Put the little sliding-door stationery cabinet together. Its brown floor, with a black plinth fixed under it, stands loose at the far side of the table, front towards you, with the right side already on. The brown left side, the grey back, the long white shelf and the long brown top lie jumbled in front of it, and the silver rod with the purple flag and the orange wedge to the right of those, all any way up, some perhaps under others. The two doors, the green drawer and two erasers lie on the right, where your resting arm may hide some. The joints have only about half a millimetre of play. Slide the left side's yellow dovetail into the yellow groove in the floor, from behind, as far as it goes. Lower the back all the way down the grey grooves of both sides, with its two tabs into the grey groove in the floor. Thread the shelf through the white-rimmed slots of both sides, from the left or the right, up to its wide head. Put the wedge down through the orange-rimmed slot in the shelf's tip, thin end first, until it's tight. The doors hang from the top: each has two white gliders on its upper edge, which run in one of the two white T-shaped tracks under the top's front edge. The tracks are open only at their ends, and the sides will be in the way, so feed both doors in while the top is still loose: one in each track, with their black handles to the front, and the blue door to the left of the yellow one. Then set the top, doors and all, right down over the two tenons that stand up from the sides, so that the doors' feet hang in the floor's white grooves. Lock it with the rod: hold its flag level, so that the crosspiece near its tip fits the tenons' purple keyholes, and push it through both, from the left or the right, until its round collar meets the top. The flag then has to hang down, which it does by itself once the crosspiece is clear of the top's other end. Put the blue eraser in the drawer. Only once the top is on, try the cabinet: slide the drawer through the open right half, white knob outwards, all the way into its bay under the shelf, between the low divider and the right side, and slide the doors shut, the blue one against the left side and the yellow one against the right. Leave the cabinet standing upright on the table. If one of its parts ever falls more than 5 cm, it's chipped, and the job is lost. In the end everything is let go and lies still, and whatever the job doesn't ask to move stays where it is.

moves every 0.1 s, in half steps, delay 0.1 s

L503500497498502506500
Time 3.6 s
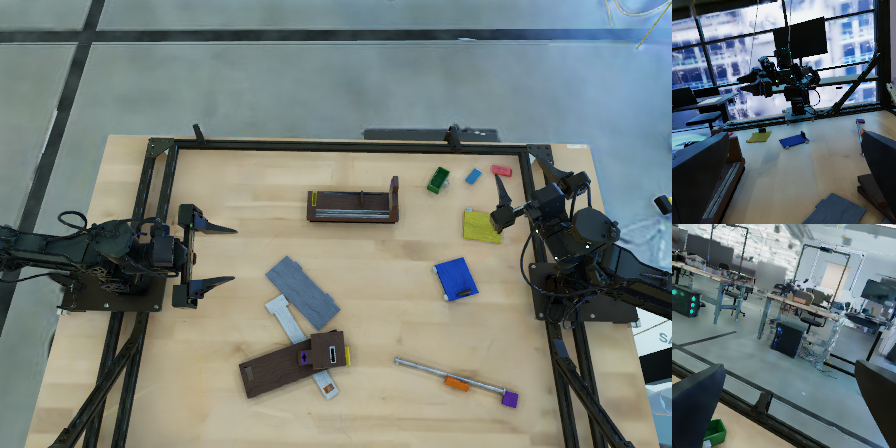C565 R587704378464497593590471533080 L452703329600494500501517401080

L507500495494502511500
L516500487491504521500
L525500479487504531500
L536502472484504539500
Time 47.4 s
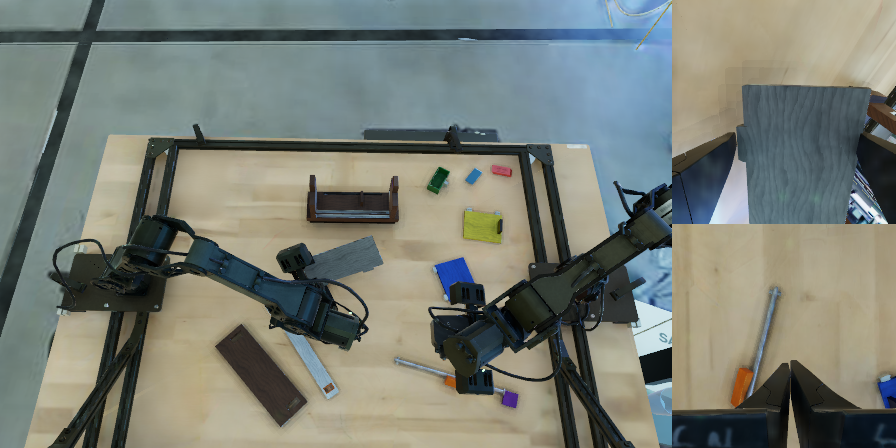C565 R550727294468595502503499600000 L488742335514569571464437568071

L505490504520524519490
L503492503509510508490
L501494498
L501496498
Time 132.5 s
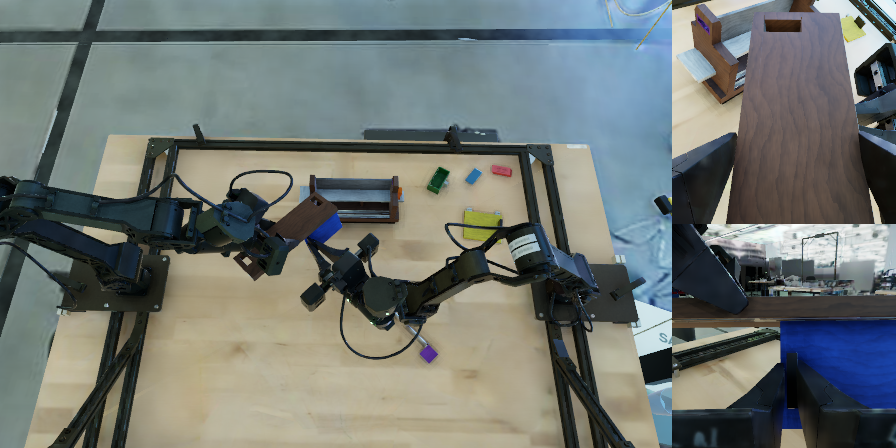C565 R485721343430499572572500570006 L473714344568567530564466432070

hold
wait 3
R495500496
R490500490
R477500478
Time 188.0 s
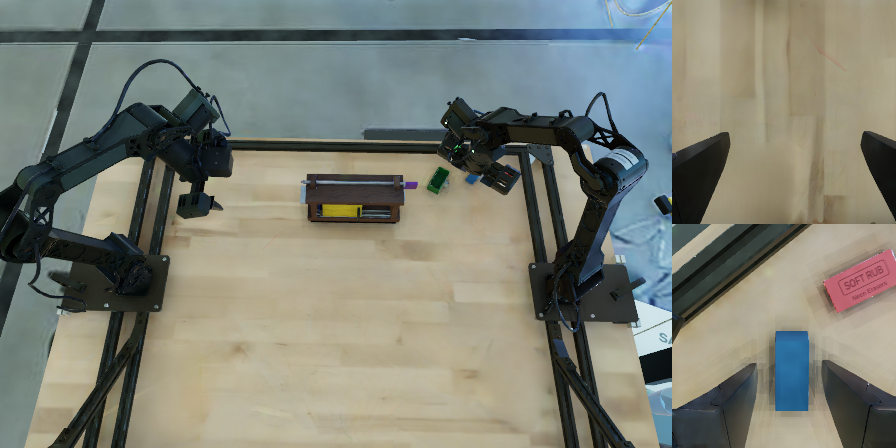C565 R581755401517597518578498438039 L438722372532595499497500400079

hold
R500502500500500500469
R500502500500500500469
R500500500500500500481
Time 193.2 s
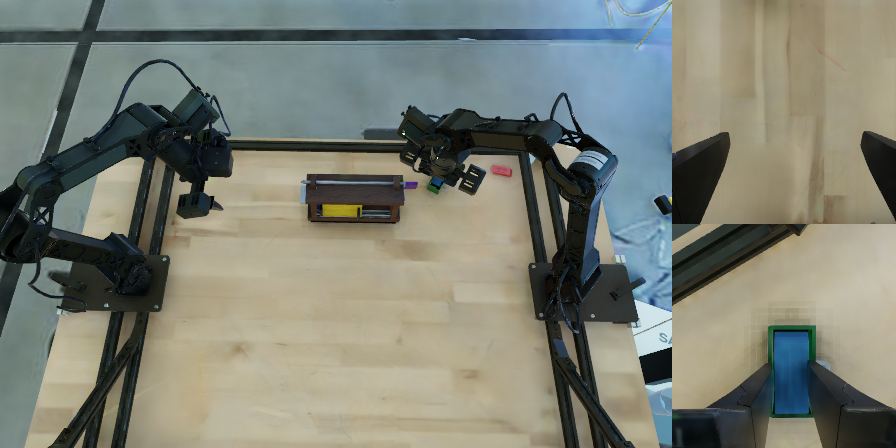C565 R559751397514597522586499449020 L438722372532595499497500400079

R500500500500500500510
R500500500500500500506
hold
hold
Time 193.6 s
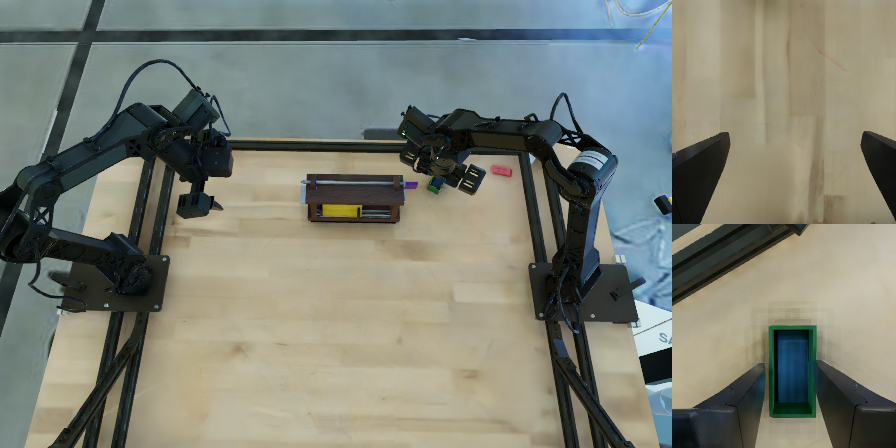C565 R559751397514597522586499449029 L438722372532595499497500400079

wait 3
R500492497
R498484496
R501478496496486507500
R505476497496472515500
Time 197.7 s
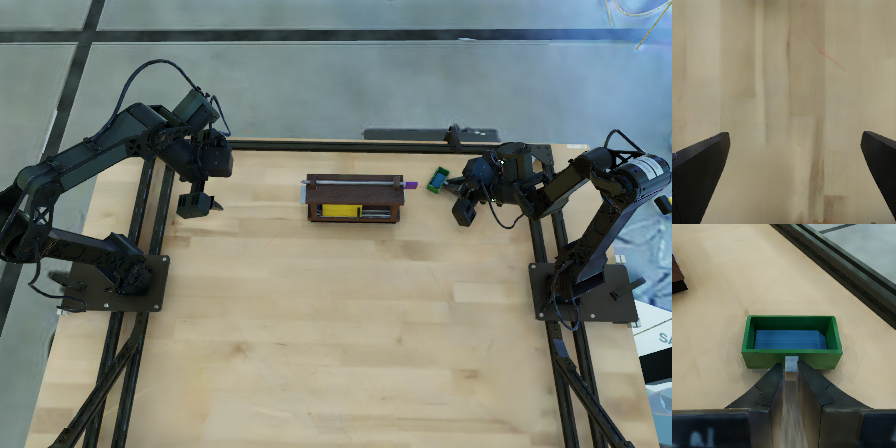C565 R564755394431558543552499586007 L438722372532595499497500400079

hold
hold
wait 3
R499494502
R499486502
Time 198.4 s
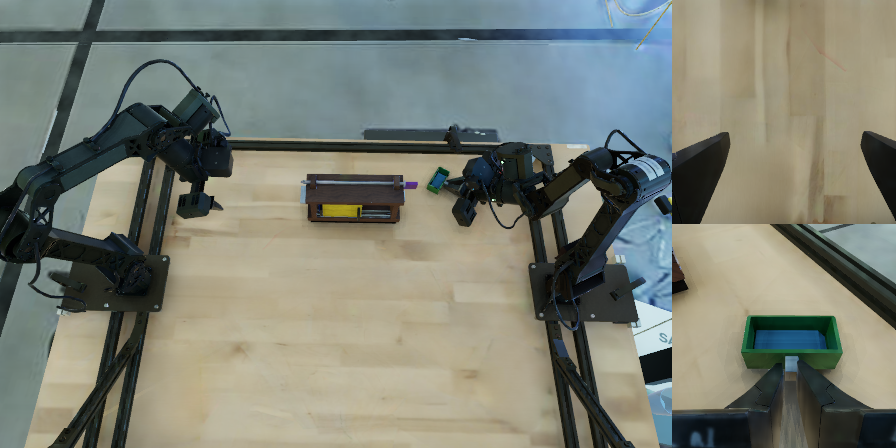C565 R564755394431558542552499586007 L438722372532595499497500400079

R500470497496504499493
R499460492491506498493
R500458474480510496493
R503456461473516496493
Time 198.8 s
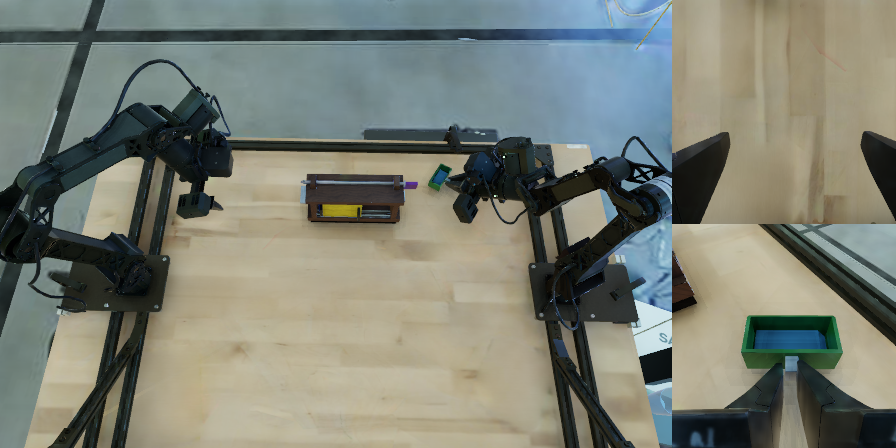C565 R564749393433561542554502584007 L438722372532595499497500400079

R510464441466522491493
R516472430463526488493
R513486431460532483493
R506494435460536480493
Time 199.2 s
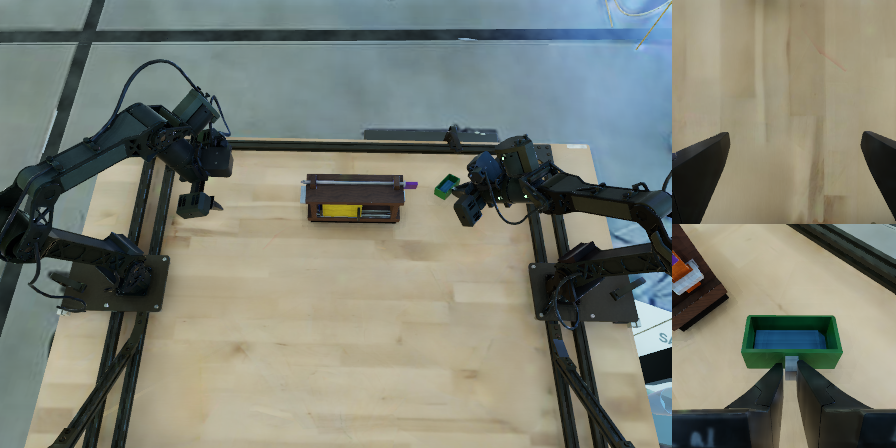C565 R566742381444575535567516572007 L438722372532595499497500400079

R490502446465544474493
R478508454469550469493
R469508456484554466493
R465504458495554465493
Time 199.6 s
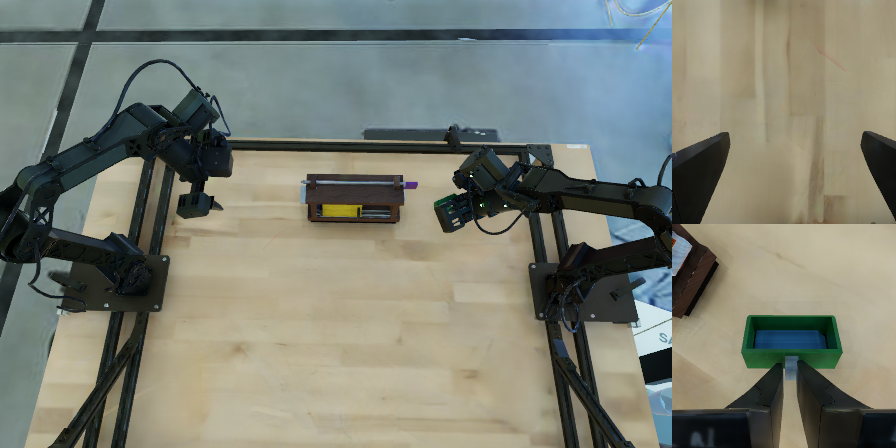C565 R564742371468590530586515549007 L438722372532595499497500400079

R459492456514548470493
R454484455526542478493
R437478456540534489493
R425474459545528496493
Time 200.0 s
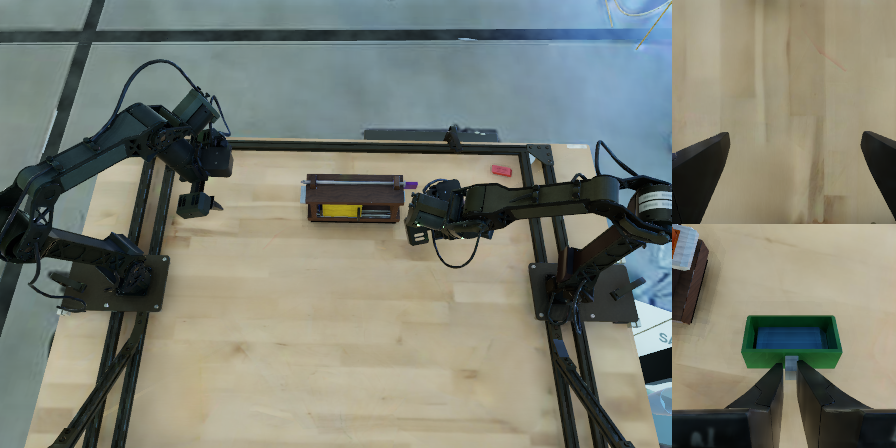C565 R555741361501589546599491515007 L438722372532595499497500400079

R401482466546518504493
R383492469541512510493
R384510474535506514493
R393520479531502513493
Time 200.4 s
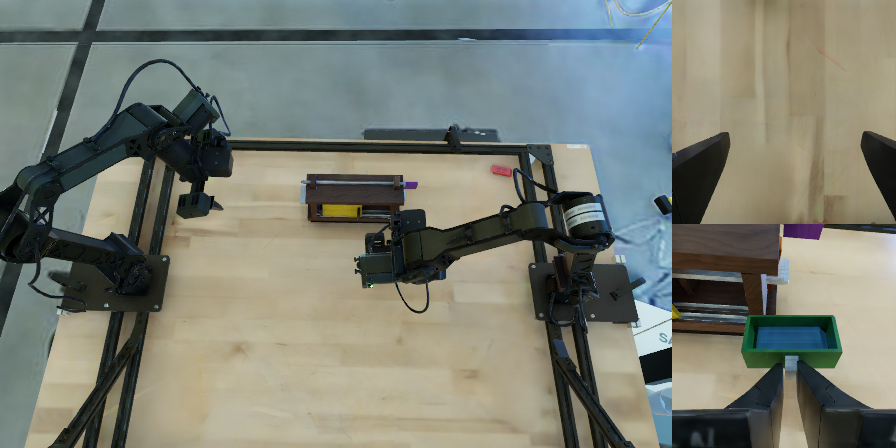C565 R534739355505571570600493501007 L438722372532595499497500400079

R424524495524500509494
R448522504516500508493
R479516513507500504493
R491510514
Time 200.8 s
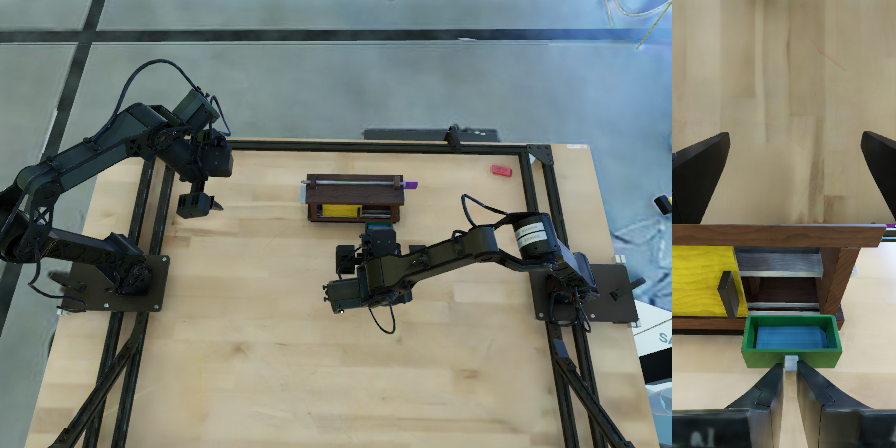C565 R521744354501560580600498500007 L438722372532595499497500400079

R500504510
hold
hold
hold
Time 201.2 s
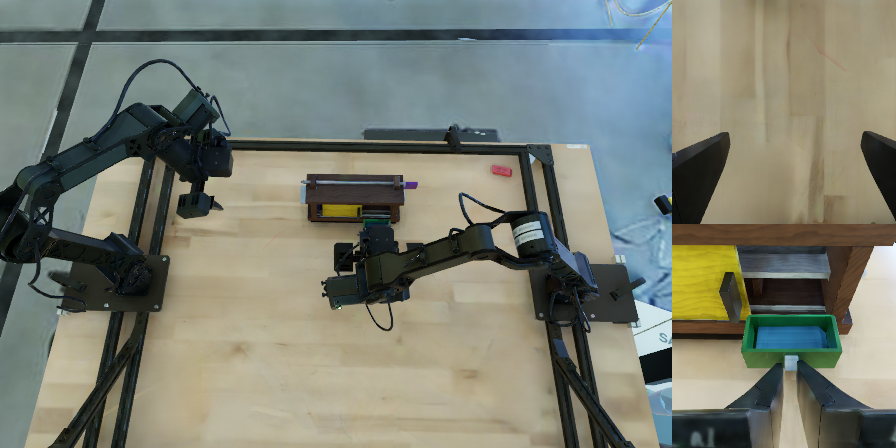C565 R520745356501559580600499500007 L438722372532595499497500400079

hold
R500502503
R502502507
R501502511502502501493
R502504517
R502506525
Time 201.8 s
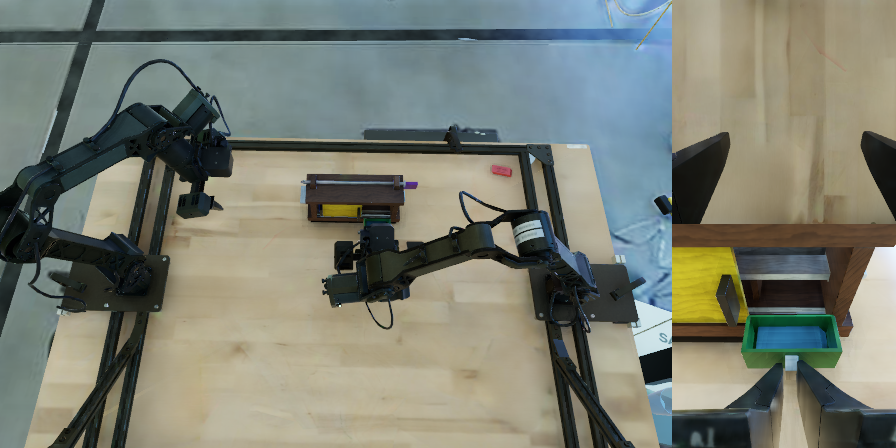C565 R520745357501559581600499499007 L438722372532595499497500400079

R501504527502502501493
R501502527
R501502527
R501502524
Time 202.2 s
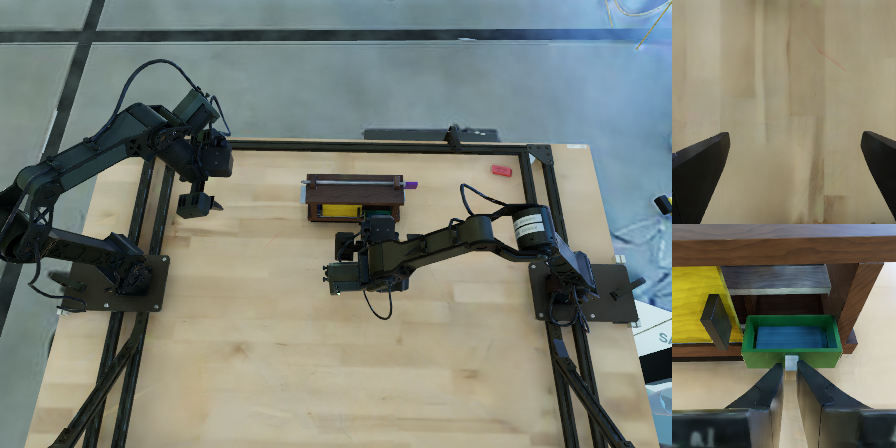C565 R521746362502559581600500498007 L438722372532595499497500400079

R502502523
R501502514
R501500511
R502500507
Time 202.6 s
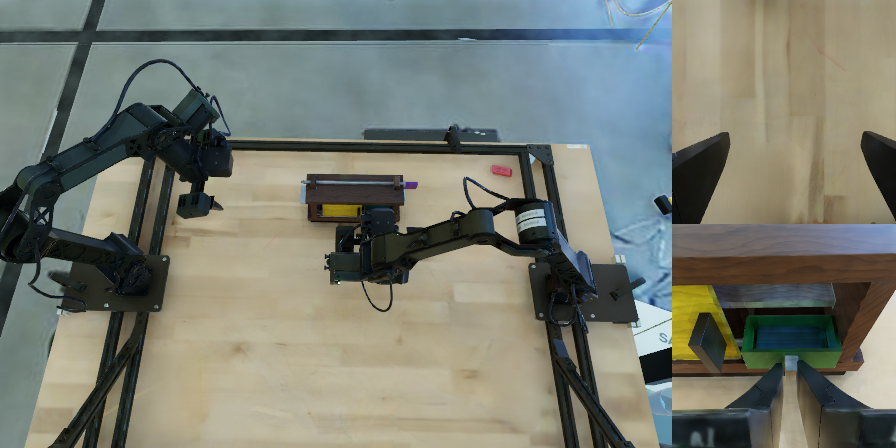C565 R521747366501559581600500498007 L438722372532595499497500400079

hold
hold
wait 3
R500500500500500500514
R500500500500500500507
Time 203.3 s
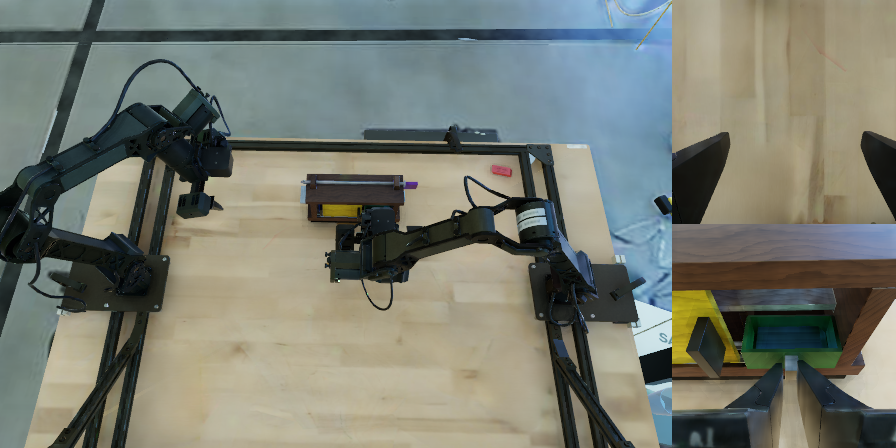C565 R521747366501559581600500498008 L438722372532595499497500400079

hold
hold
hold
hold
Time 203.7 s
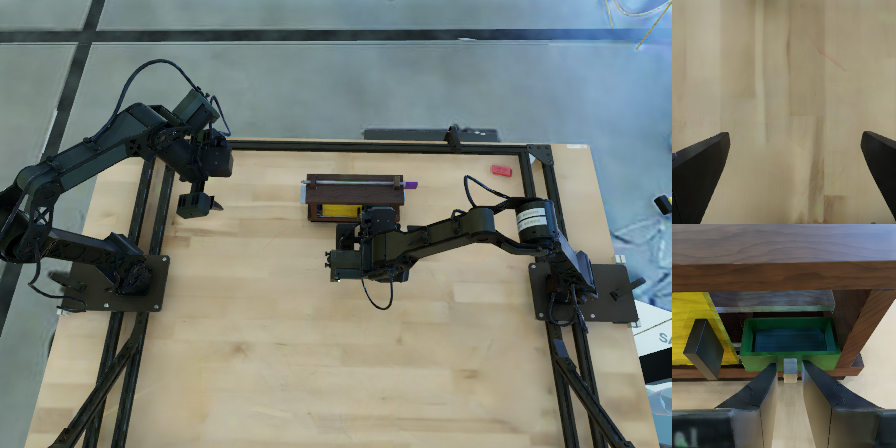C565 R521747367501559581600500498014 L438722372532595499497500400079

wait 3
R500500503
R501500506
R500500516
R501502524
R500502531
R501500534
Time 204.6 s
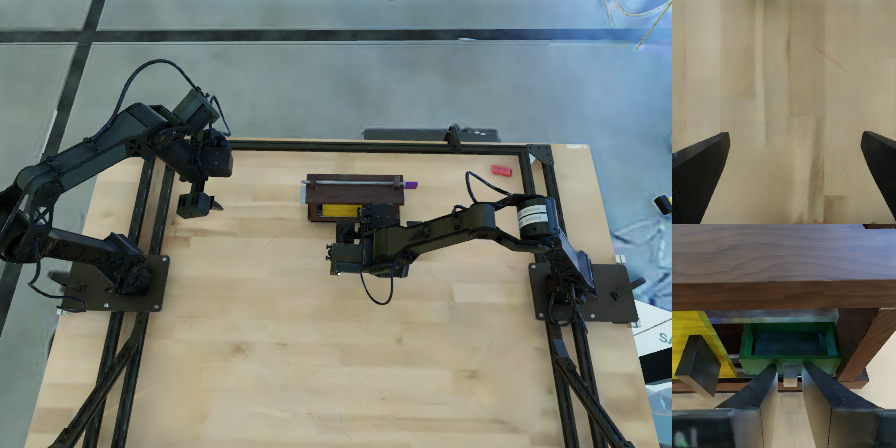C565 R521747370501559581600500498014 L438722372532595499497500400079

R500500531
R501500527
R502500517
R501500508
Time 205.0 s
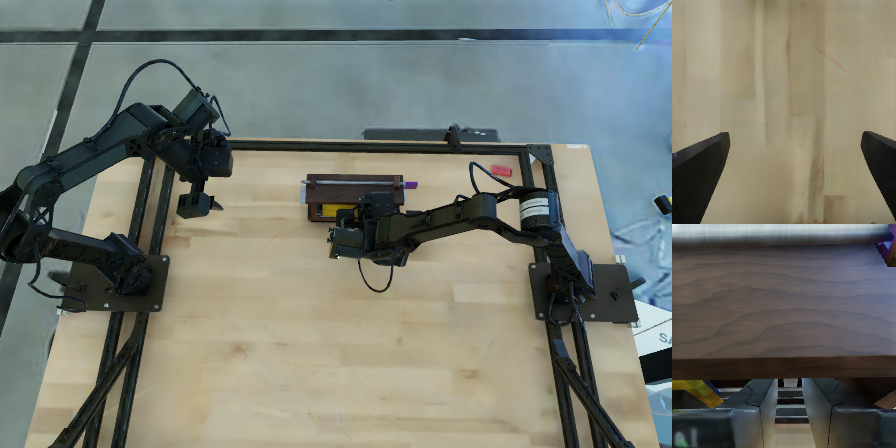C565 R521747375501559581600500498014 L438722372532595499497500400079

hold
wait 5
R501496498
R500494490
R499480470
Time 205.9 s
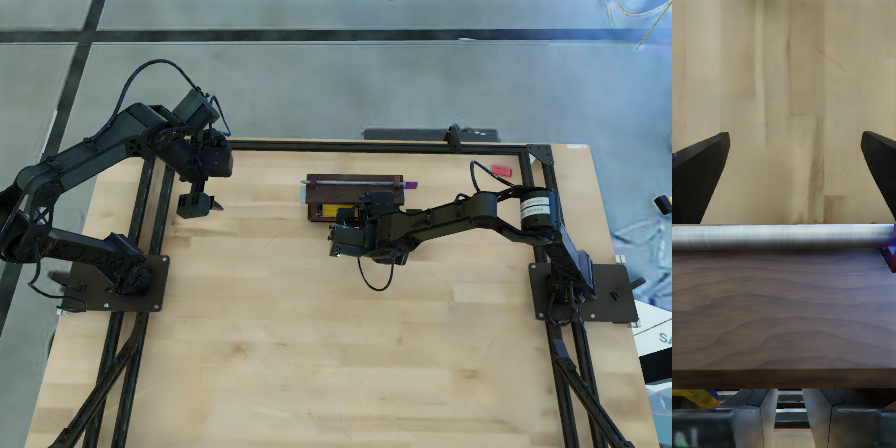C565 R521746376501559581600500498014 L438722372532595499497500400079

R498470455
R492454434497496500500
R488446423497494500500
R464452434496482499486
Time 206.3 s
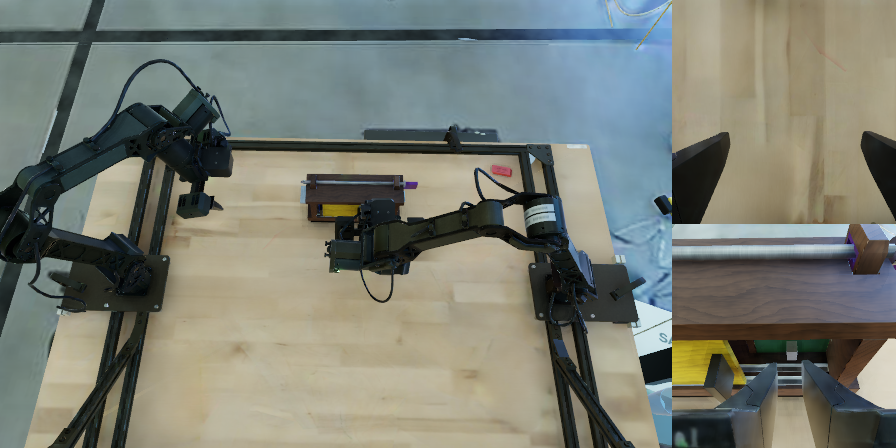C565 R520741369501559581600500499014 L438722372532595499497500400079

R447464448495472496486
R435488488495468496495
R435508516500468497500
R456520531500480497500
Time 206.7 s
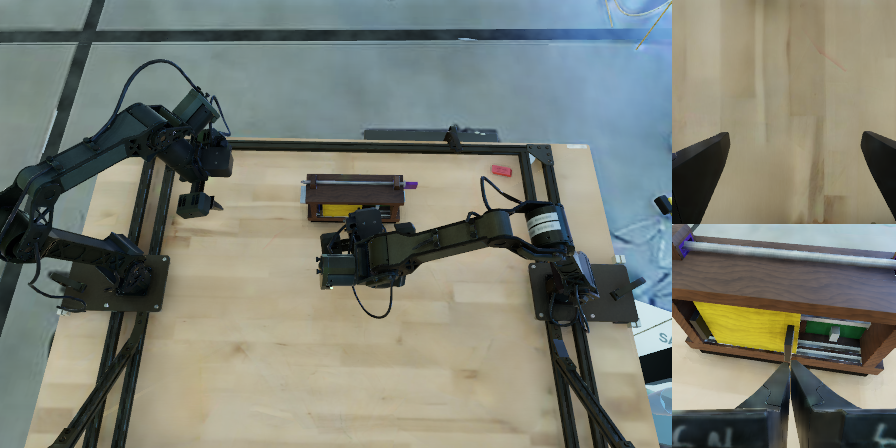C565 R510734359487562578599499517000 L438722372532595499497500400079

R478520526501492498500
R496512515
R499508504
hold
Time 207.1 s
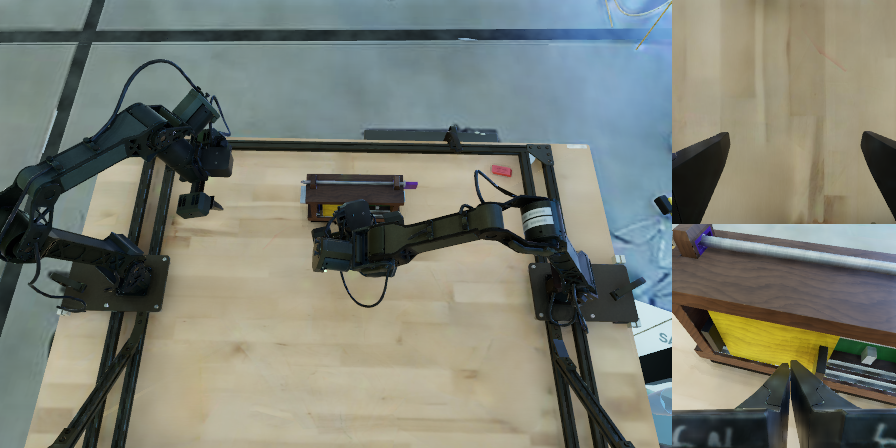C565 R506738364483562577597498523000 L438722372532595499497500400079

hold
hold
R498500496
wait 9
R501504506
R499508507498498499500
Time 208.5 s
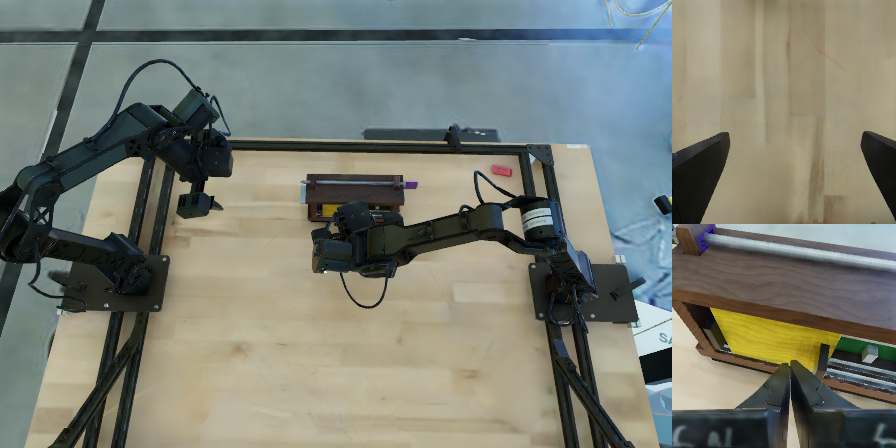C565 R505738364483562577597498523000 L438722372532595499497500400079

R499512514
R502516517
R516516516
R526512509
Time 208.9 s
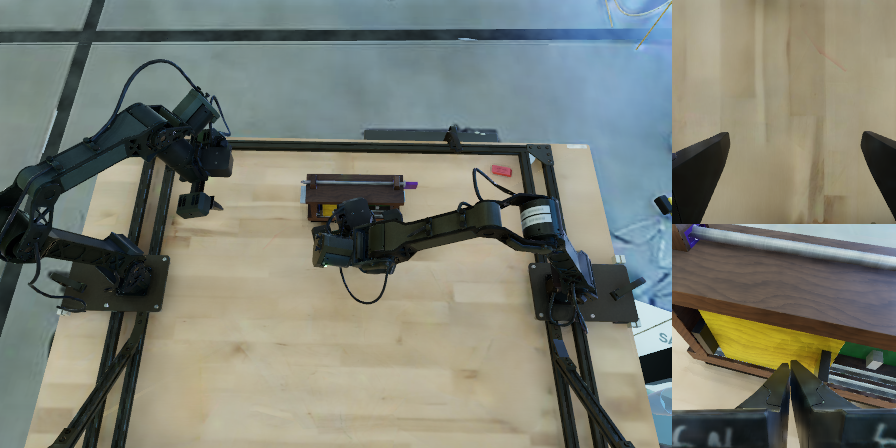C565 R506740367483562576597497524000 L438722372532595499497500400079

R540506505
R551504501
R555504499
R552502499
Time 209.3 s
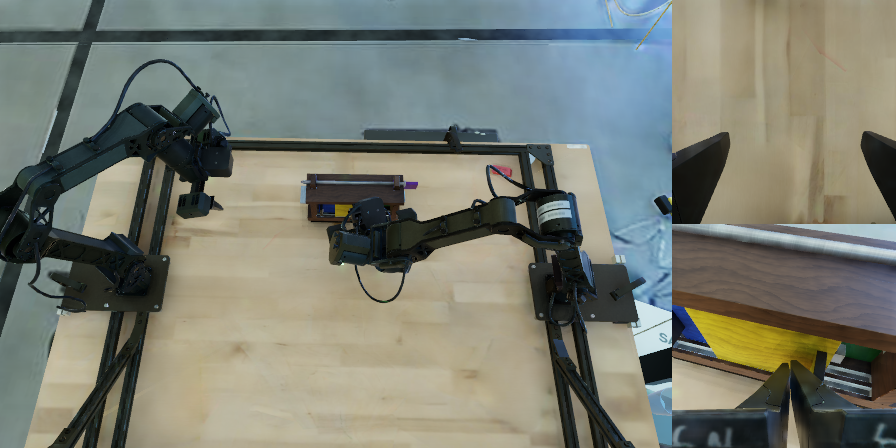C565 R514741367483562576597497524000 L438722372532595499497500400079

R542502499
R533500501
R520500501
R510502500
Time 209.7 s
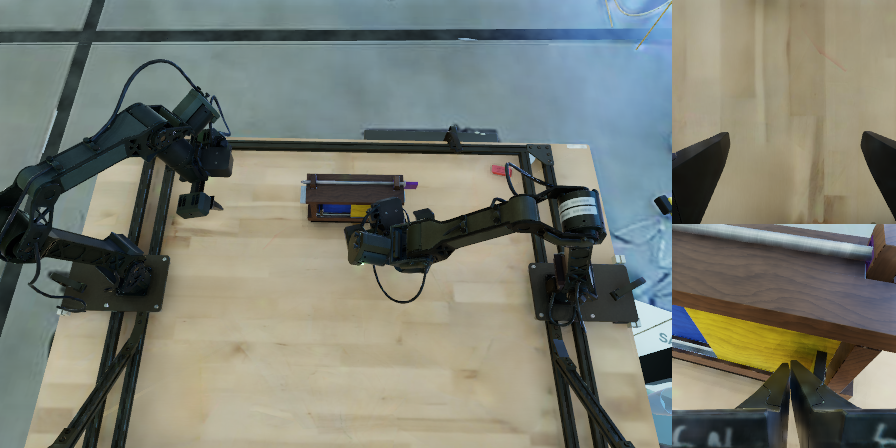C565 R522741367483562576597497524000 L438722372532595499497500400079

hold
hold
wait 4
R500496497
R499494492
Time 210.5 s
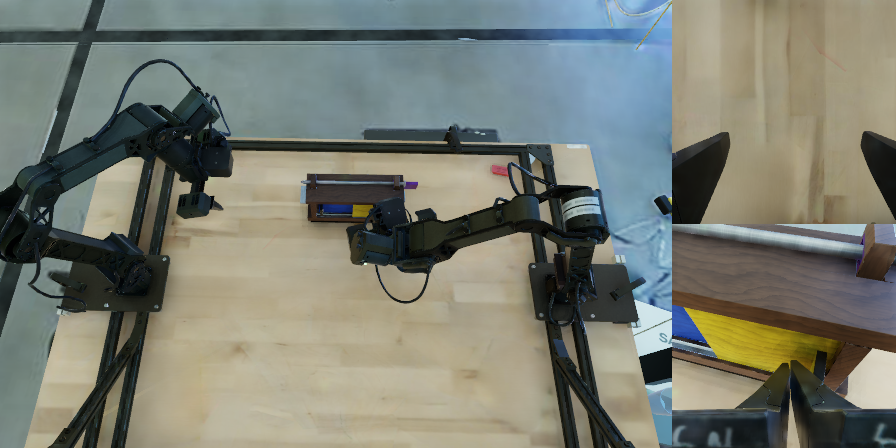C565 R523741367483562576597498524000 L438722372532595499497500400079

R483484486
R469478485504500501500
R431476490509500505500
R406482495512500505500
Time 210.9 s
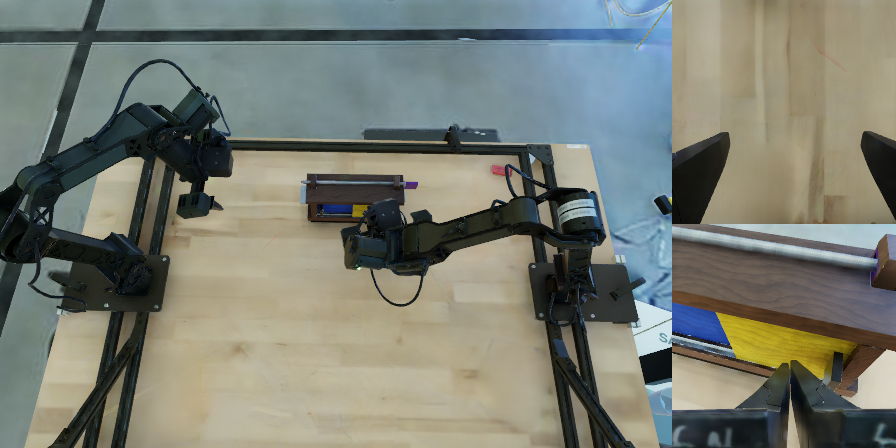C565 R518738365483561577597497524000 L438722372532595499497500400079

R395492505515500504500
R399500510515500504500
R427504510512500502500
R452502505507500501500
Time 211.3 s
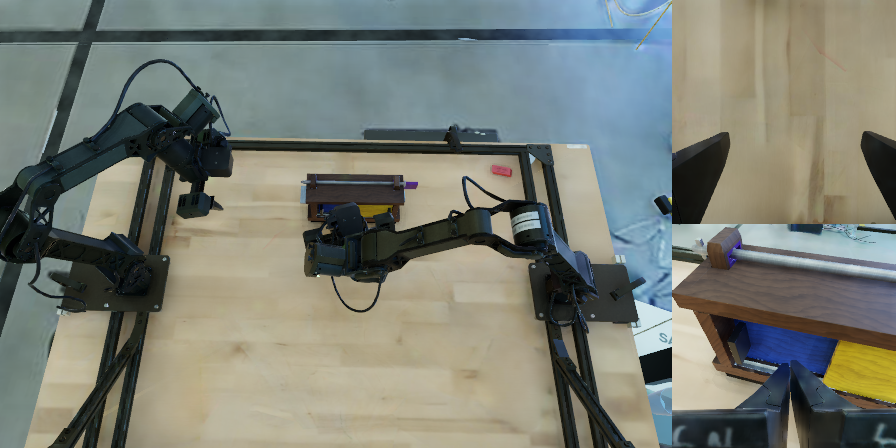C565 R500738365481554582597498524000 L438722372532595499497500400079

R479504501
R493502502
hold
hold
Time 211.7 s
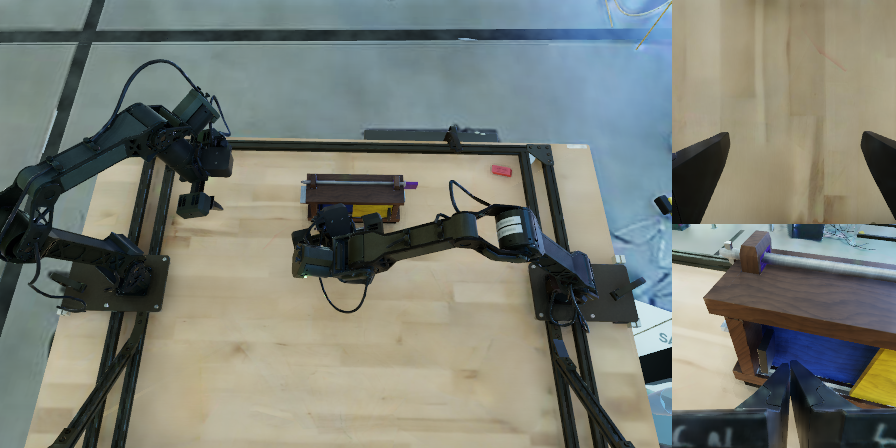C565 R495739366481551584597497524000 L438722372532595499497500400079

hold
R497502503
R492502506
R487506513500500503500
R485510519
R485510519
R487508515
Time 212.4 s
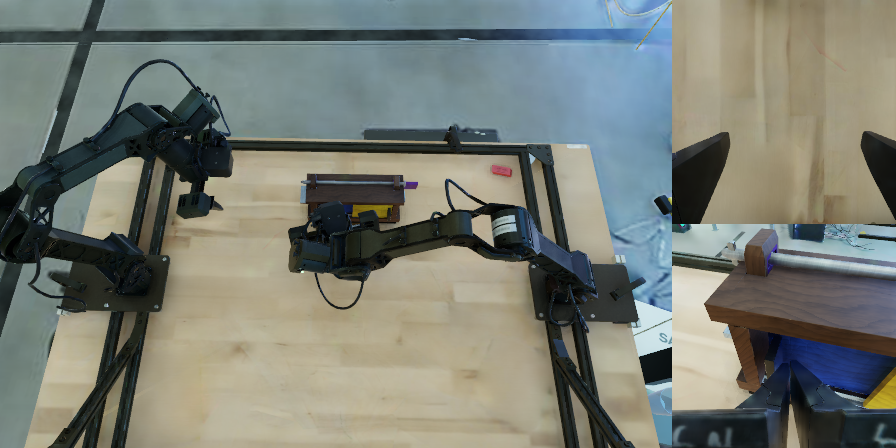C565 R492740369480551584597498524000 L438722372532595499497500400079

R491504508
R493500502
R496500499
hold
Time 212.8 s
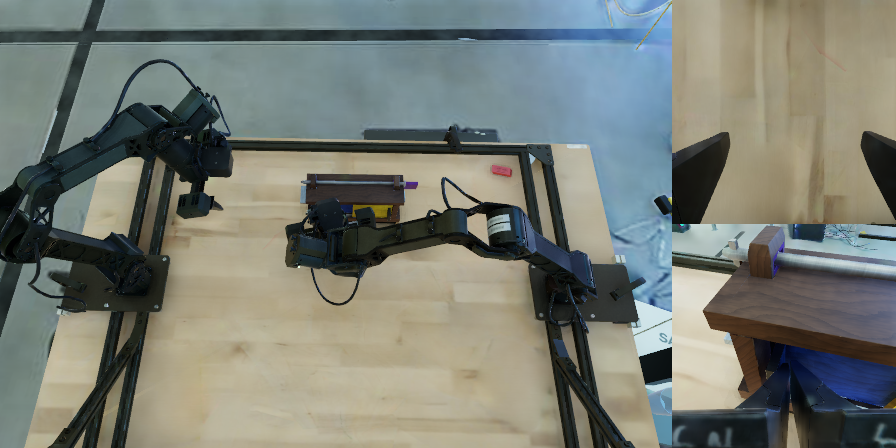C565 R491741371480551584597498524000 L438722372532595499497500400079

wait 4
R503498497
R505498494
R509484479
R511474468
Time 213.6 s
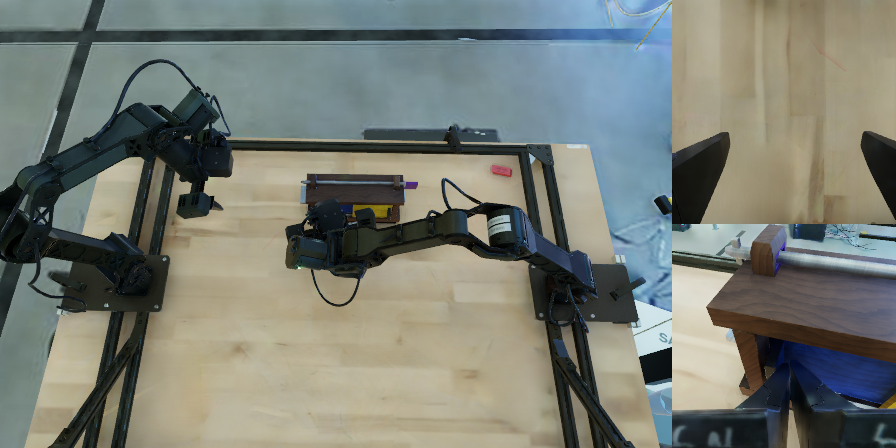C565 R491741370480551584597498524000 L438722372532595499497500400079

R513464462
R513458459
R511466470
R507476479
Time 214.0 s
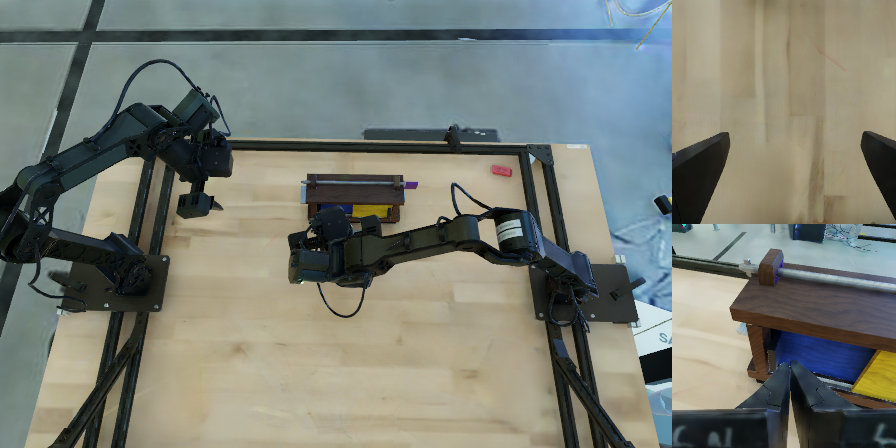C565 R493734362480551584597498524000 L438722372532595499497500400079

R505488491
R503496497
hold
hold
